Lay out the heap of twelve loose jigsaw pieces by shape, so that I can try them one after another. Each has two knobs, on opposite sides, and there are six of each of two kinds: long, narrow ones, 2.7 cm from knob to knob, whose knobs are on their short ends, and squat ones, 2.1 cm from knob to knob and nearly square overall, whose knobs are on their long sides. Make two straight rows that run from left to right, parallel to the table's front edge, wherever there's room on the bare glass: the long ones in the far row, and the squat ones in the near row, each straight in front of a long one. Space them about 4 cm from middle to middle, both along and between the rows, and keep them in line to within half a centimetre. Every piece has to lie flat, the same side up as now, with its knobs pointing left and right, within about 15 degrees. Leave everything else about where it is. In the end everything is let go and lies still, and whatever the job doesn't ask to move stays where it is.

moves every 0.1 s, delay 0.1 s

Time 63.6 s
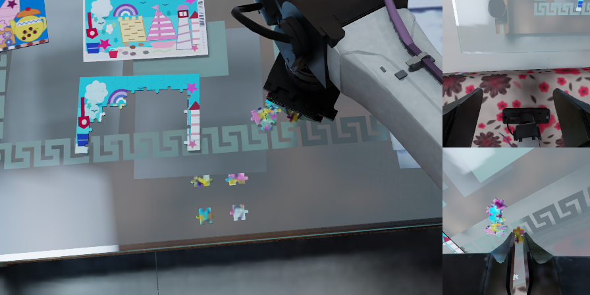C572 R514673320506596527594504466010 L402609276498587550600499506087

R484481487508431500500
R483481485509428500500
R482485480508427499500
R482489477507426499500
R482491476507427499500
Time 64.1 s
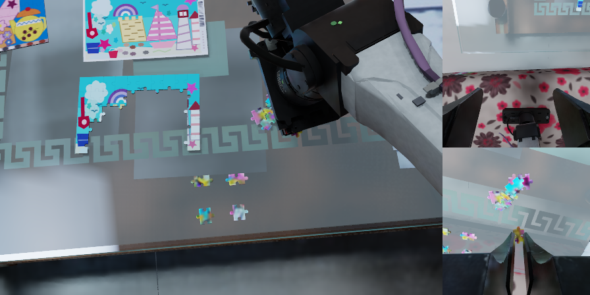C572 R512670315486595527592503538010 L402609276498587550600499506087

R484491475507428499500
R484491476507431499500
R484490475506435499500
R487492474504442498500
R489494473503448497500
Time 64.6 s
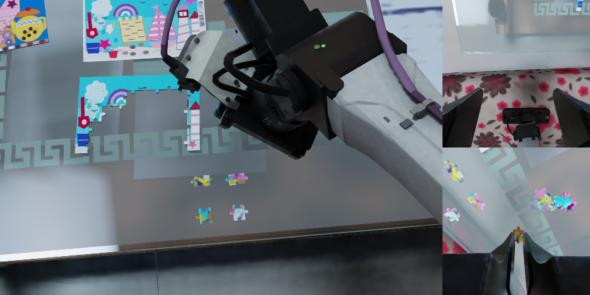C572 R506671309471595513528495596010 L402609276498587550600499506087

R491498476501461497500
R492502479499473497500
R495509481496484497500
R498516483494490497500
R500521484492494497500
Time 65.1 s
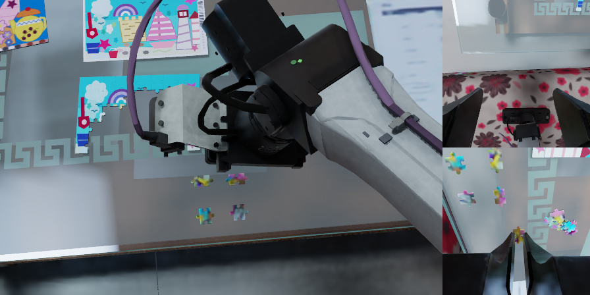C572 R503671306471595507497492600010 L402609276498587550600499506087

R502525483491496496500
R501520484492497497500
R501512485493498498500
R500508485494498499500
R500506485495499499500
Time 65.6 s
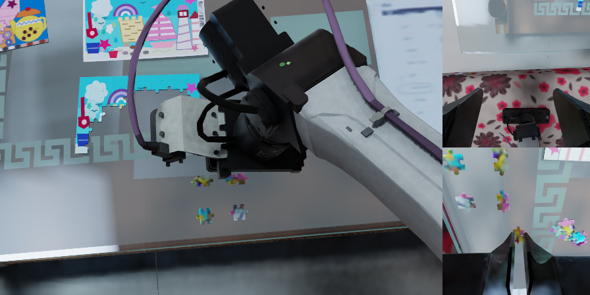C572 R504676305473596502494496600010 L402609276498587550600499506087

R500506486495499499500
R500506486495499499500
R500506486495499498500
R501506487495499498500
R502505491496500498500
R503504495
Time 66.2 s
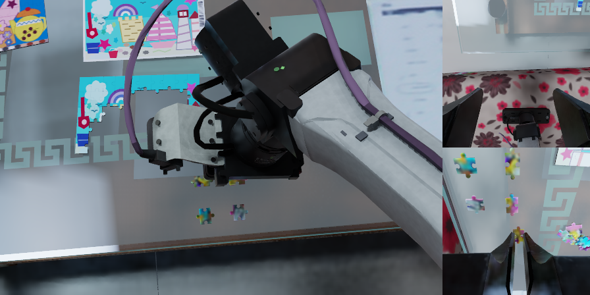C572 R503677302474597498492499600010 L402609276498587550600499506087

R502503498
hold
hold
hold
hold
R501500501501500500511
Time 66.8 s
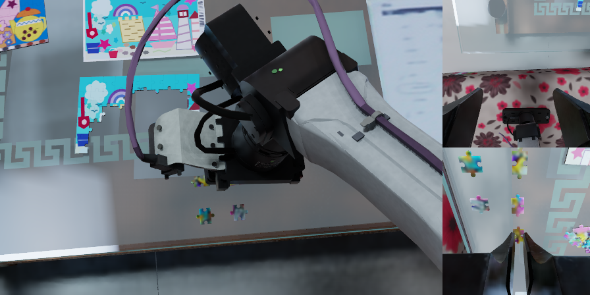C572 R504678301475597497492501600010 L402609276498587550600499506087

R500499501501500500511
R500499501501500500509
R500498502
R500498502
R500498502
R498489504503500502500
R498480505505500504500
R497472506507500505500
R496465507509500506500
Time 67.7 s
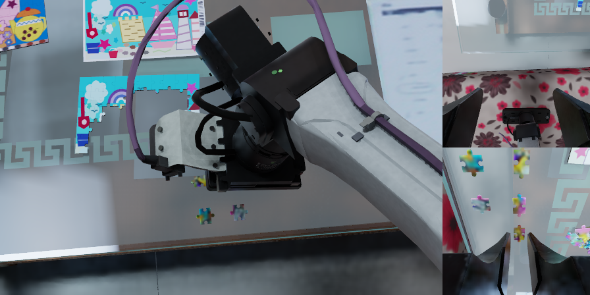C572 R504678301475597497492501600021 L402609276498587550600499506087

R496467513510513507500
R497473518510525506500
R500481526511543506500
R502485534513556505500
R506484536515562505500
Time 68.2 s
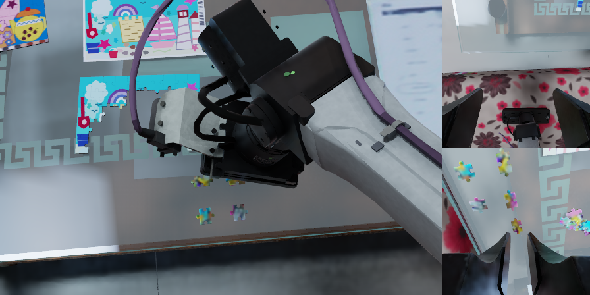C572 R504674302474596509522497597021 L402609276498587550600499506087

R507480537517565505500
R509480536517566505500
R511479535518567505500
R512481533517568504500
R512482533517568504500
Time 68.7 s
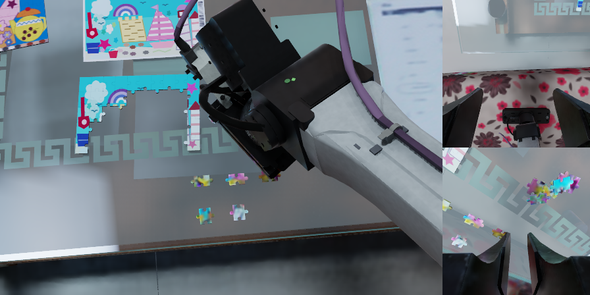C572 R508674309492594532583489554021 L402609276498587550600499506087

R510483533517567503496
R512489529514565501500
R514494524511561499500
R515495520509557498500
R514493519509551497500
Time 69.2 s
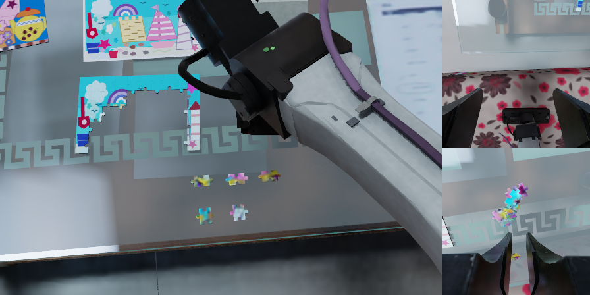C572 R508672319517590540598490482018 L402609276498587550600499506087

R514492519508545497500
R510496523508534498500
R505499527508524498500
R508504520506515496500
R512506513504510495500
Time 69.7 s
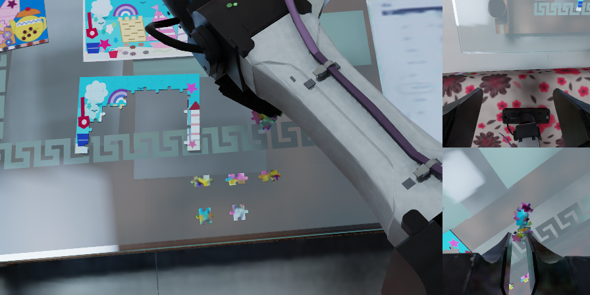C572 R505673326527589537585495447018 L402609276498587550600499506087

R516502507502506494500
R515498508503504494500
R515497509503504494500
R514496509503503495500
R513495510504503495500
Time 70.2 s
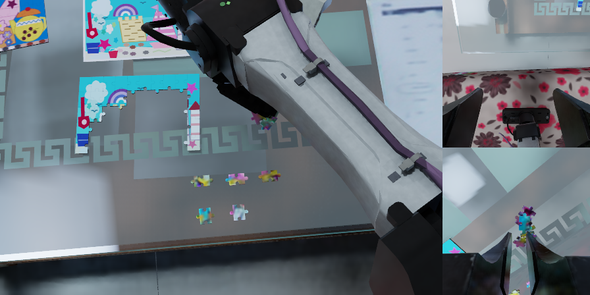C572 R505675326530589535582494444018 L402609276498587550600499506087

R513495510504503495500
R512495509503503496500
R508497506502502497500
R504499502
hold
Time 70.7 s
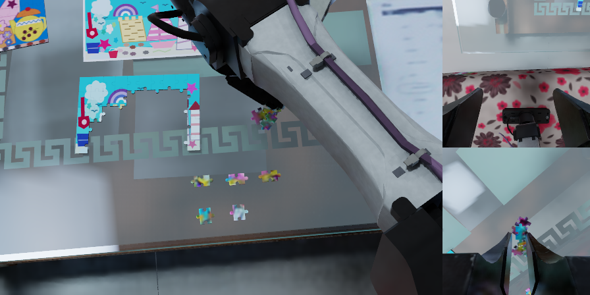C572 R509674329535587536580493441018 L402609276498587550600499506087

hold
R498500499
R498500499
R498500499
R498500499
R498500499
R498500499
hold
R498504498
R497508497499500499500
R498511497498500499500
R499513497
R499512497497499499500
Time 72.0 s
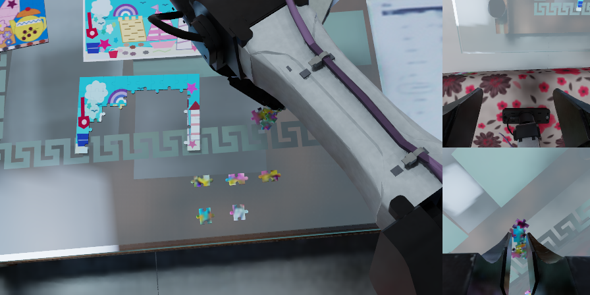C572 R509675328536586536580492441018 L402609276498587550600499506087

R499510497
R499509498
R499507498
R499506498
R499506498
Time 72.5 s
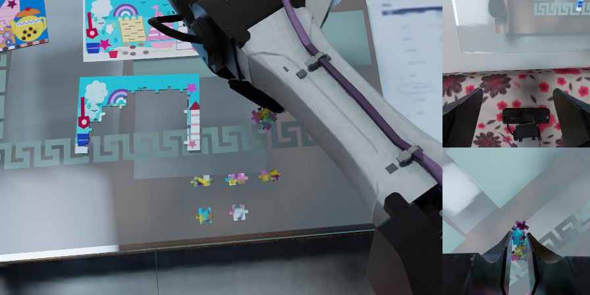C572 R509676328536587535580490441018 L402609276498587550600499506087

R499506498
R499506498
R499506498
R498505498
R498503499
R498502500
R498502500
R498502500
R498501500
R498501499
R498501499
R498501499
R498501499
R498501499
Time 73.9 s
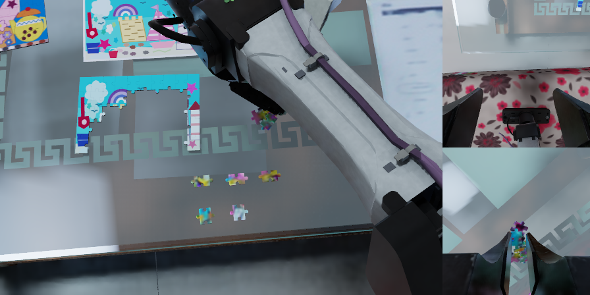C572 R510677328537587534580489441017 L402609276498587550600499506087

R499501499
R498501499500500500489
R498501499500500500489
R499501499500500500493
R498502499
R498502499
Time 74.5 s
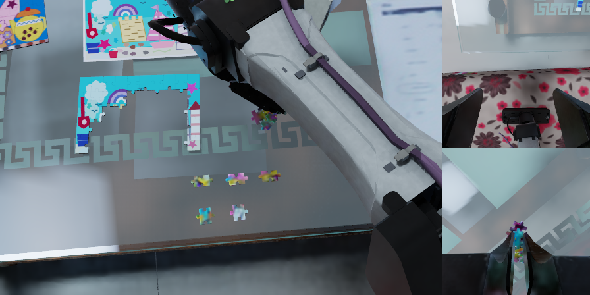C572 R510677328537587534580489441010 L402609276498587550600499506087

R498502499
R498496500501501501504
R498490500502501502500
R497483502503501503500
R496475503505501504500
R496475503505501504500
R496475504505501504500
R496475504505501504500
R496475504505501504500
R495475504505501504500
R496475504505501504500
R496476504505501504500
R500477504505501502500
R503479505505501502500
R504484504504501500500
R505493503
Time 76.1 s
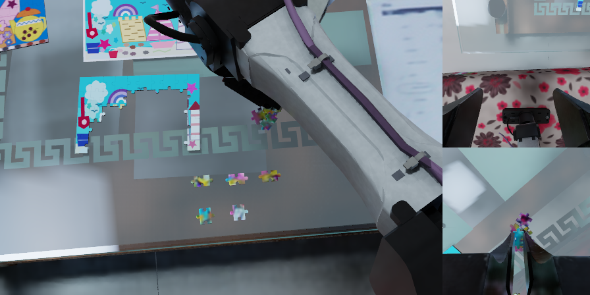C572 R507671328532587538581496441010 L402609276498587550600499506087

R505502502
R506506500
R506506500
R505506500
R504506499
R503506499
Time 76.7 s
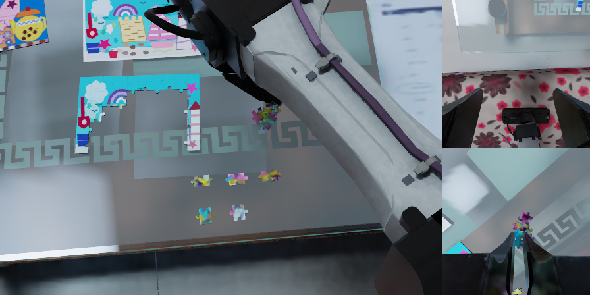C572 R507669329532586539581496441010 L402609276498587550600499506087

R503507499
R502507499
R501507499
R500507499
R495495503503487502500
R489484508507474505500
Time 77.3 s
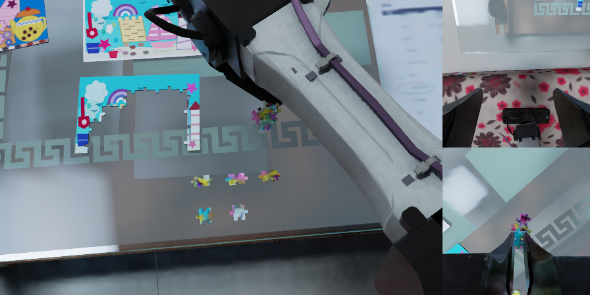C572 R508671328534586539581495442010 L402609276498587550600499506087

R481473509511455507500
R468453517516441513500
R467450512517434515500
R472458504515431513500
R482471492513429509500
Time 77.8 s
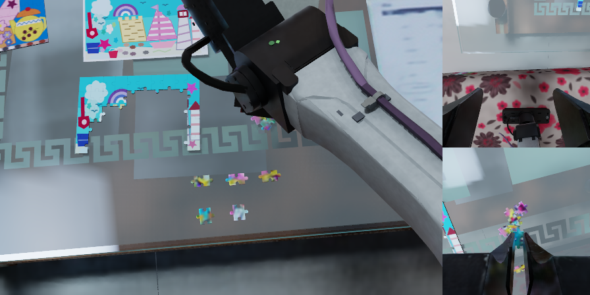C572 R508669323508586550599496490010 L402609276498587550600499506087

R485478485512428507500
R487479481512427507500
R488477480513426508500
R489476479513428508500
R492478477513430508500
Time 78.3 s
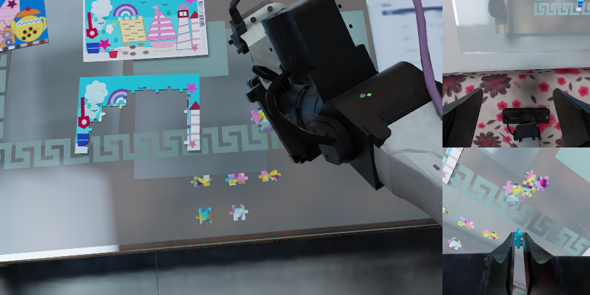C572 R511669311470587539577498564010 L402609276498587550600499506087

R493481478512434508500
R496485475509438507500
R496488477507445506500
R496490479505451506500
R492495489503463506500
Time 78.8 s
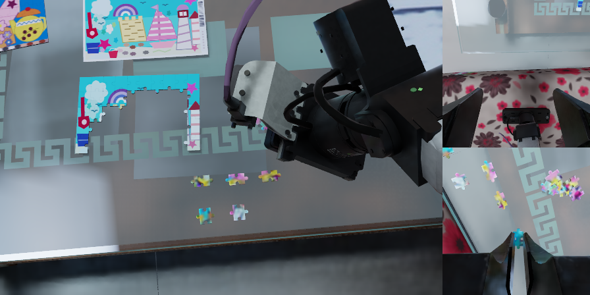C572 R515669303451587511514495599010 L402609276498587550600499506087

R489503499501474506500
R489512501498484506500
R491516498495490505500
R491512497495493506500
R490509498495495507500
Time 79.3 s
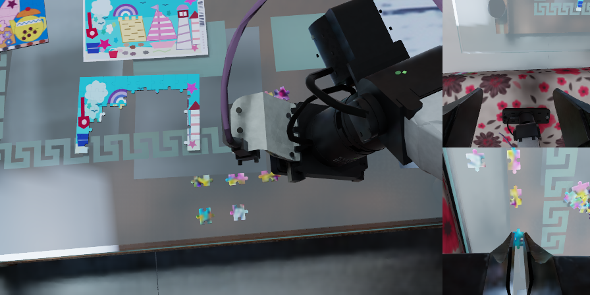C572 R515677302453588499495499600010 L402609276498587550600499506087

R489501500497496508500
R489496501499496508500
R489496501499497508500
R489496501499497508500
R489496501499497508500
R489496501499497508500
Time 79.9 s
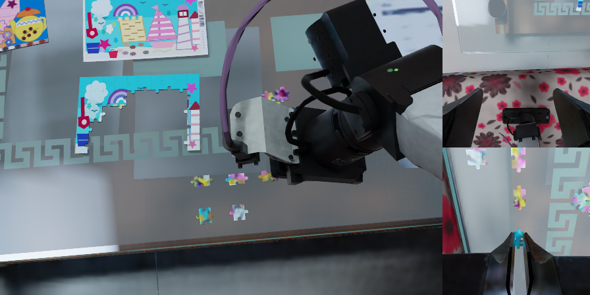C572 R515678302453588497494500600010 L402609276498587550600499506087

R490496501499497508500
R491496500500498507500
R493497500500498505500
R495497501501499503500
R497498502
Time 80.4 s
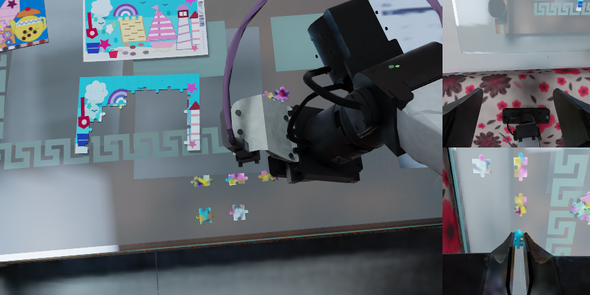C572 R513678301448585494491502600010 L402609276498587550600499506087

R499498502
R500498502
hold
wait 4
R500499501501500500514
R501499501500500500511
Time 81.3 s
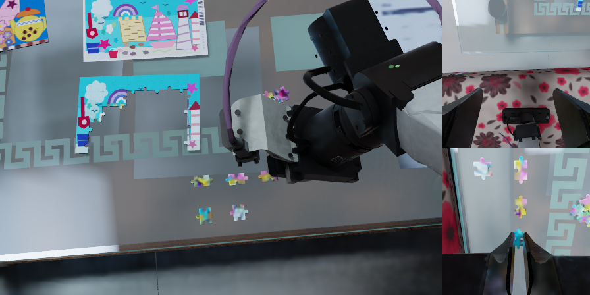C572 R513677301447585494491501600013 L402609276498587550600499506087

R501499500500500500508
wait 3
R500490502503500501500
R499481503505500502500
R499473505507500503500
R498467505509500504500
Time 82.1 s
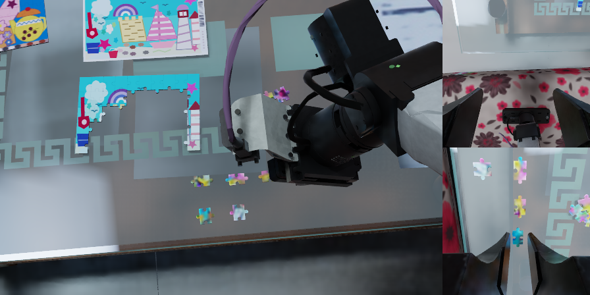C572 R513676302447584496491499600022 L402609276498587550600499506087

R498474510506511501500
R499485515501522498500
R501496520495538494500
R502500525492550491500
R500501528492554490500
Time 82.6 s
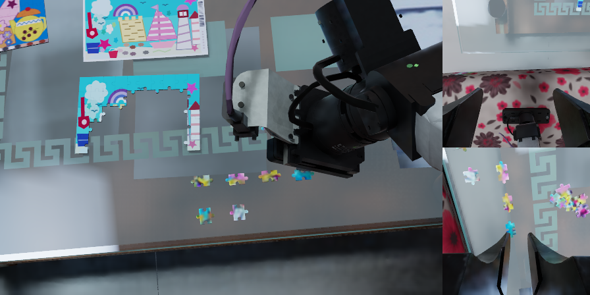C572 R514669306450586509517499599022 L402609276498587550600499506087

R497505526491555490500
R496509523490554489500
R497510521489554489500
R497508519489551489500
R499509514489549488500
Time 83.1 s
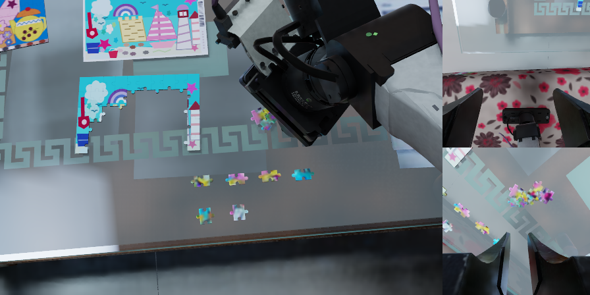C572 R511669316466591525566504575022 L402609276498587550600499506087

R499509512489544488500
R498510510490539489500
R494513514493529492500
R491515517496521494500
R495519509496513494500
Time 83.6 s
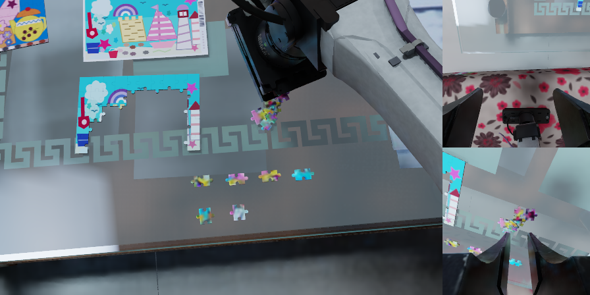C572 R506669327482594529592505539022 L402609276498587550600499506087

R500521499496508493500
R503518492496505493500
R503514493497504494500
R502513494497503494500
R502513494497503494500
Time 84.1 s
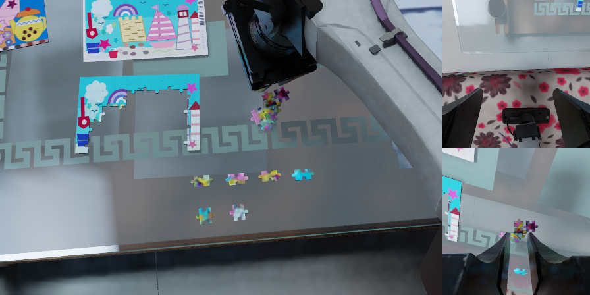C572 R505671329485595528594505533022 L402609276498587550600499506087

R502513494498503494500
R501512495498502494500
R501510496499502495500
R501507497499501497500
R502503499
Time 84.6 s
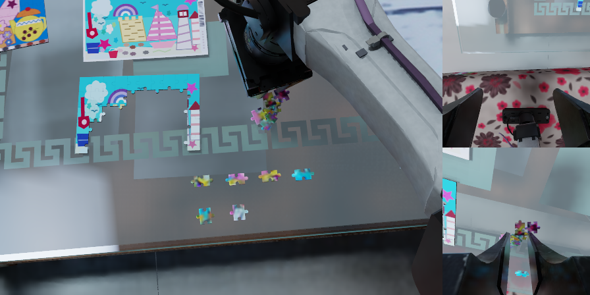C572 R505674328489596527595502531022 L402609276498587550600499506087

R502500500
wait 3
R502504498498500499500
R502508496
R502511496497500499500
R502514496497500498500
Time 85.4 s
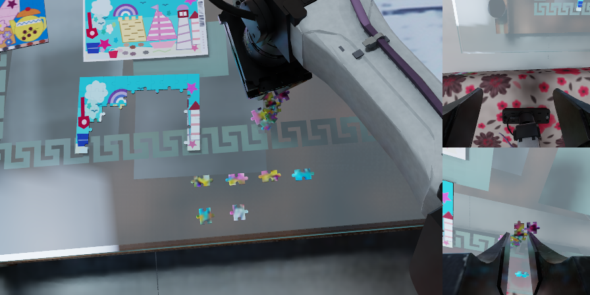C572 R505675328491596527595501531022 L402609276498587550600499506087

R502513496497500498500
R502513496497500498500
R502512497497500499500
R501510497
R501509497
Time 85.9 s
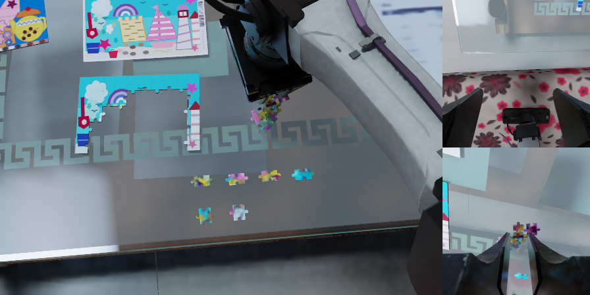C572 R505676328491596526595501531022 L402609276498587550600499506087

R501508497
R501508497
R501507498
R500505499
R500502500
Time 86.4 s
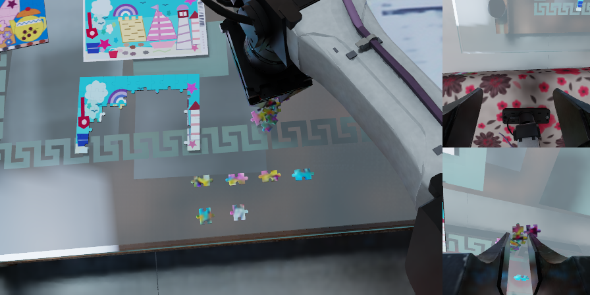C572 R506678327492597524595500531022 L402609276498587550600499506087

hold
hold
hold
R499501499500500500485
R499501500500500500485
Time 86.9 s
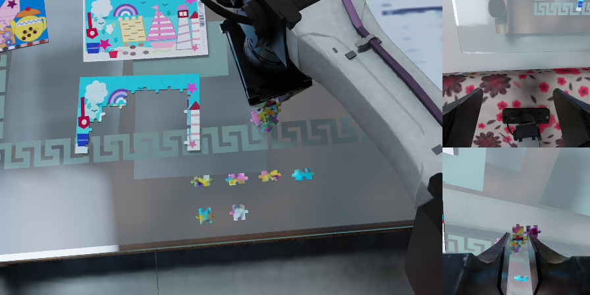C572 R506678327492597524595500531018 L402609276498587550600499506087

R499501500500500500492
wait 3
R499495500501500501500
R499490501
R498482502503500502500
R498474503505500503500
R497474504505500503500
R497475503505500503500
R497475503505500503500
R497475503505500503500
R498475503505500503500
R498475504505500503500
R498475503505500503500
R498478503504500503500
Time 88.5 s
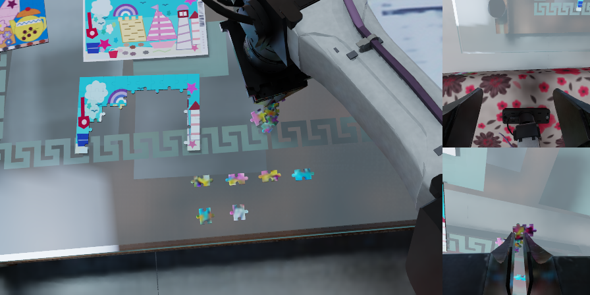C572 R506677327492596525595500530010 L402609276498587550600499506087

R498484502503500502500
R499495501
hold
R500503500
R500503500
